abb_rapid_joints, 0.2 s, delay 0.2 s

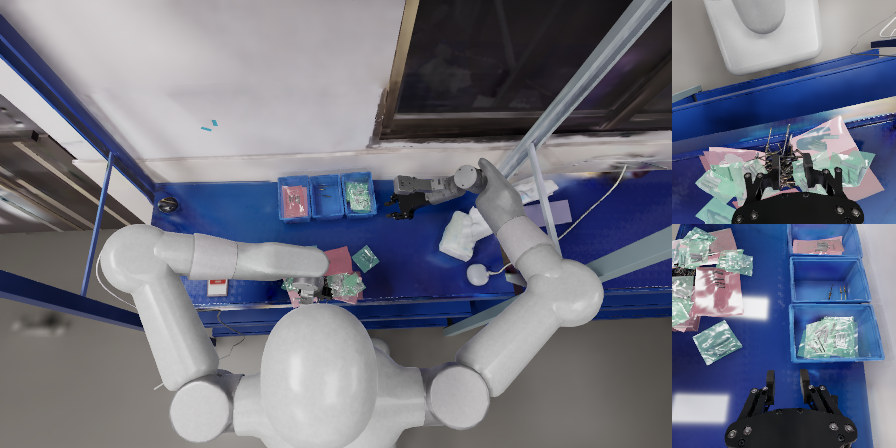R joints 99 51 -121 -70 59 -10 63, 489 -186 112, 2 71 -71, 99 7 10, 28. L joints -109 22 119 -118 -4 -10 -61, 253 38 57, -5 -2 -100, 17 99 -3, 26. Camera 37 -11 1163, 36 -1 -93, -3 -100 0
T_ROB_R: MoveAbsJ [99.0,50.6,-121.0,-70.1,59.0,-10.3,63.3], vmax, fine, tool0;
T_ROB_R: g_MoveTo 28.2;
T_ROB_L: MoveAbsJ [-108.5,21.6,118.5,-118.2,-3.9,-10.1,-61.2], vmax, fine, tool0;
T_ROB_L: g_MoveTo 26.0;

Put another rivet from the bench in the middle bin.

T_ROB_R: g_MoveTo 27.7;
T_ROB_L: MoveAbsJ [-109.5,18.6,121.1,-119.7,-2.2,-11.0,-58.8], vmax, fine, tool0;
T_ROB_L: g_MoveTo 26.2;
